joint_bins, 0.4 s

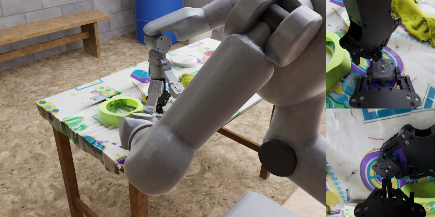R joints 75 -7 -110 -41 -5 -25 66, 463 34 48, -4 1 -100, 25 97 0, 2. L joints -21 42 59 -81 -34 -2 -22, 433 57 28, 45 -77 -45, -86 -50 0, 47. Camera -249 744 658, 60 -61 -52, -72 -70 0

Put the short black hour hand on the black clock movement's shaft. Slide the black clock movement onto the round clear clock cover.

126 127 126 131 127 127 126 0 128 128 128 128 128 128 128 12
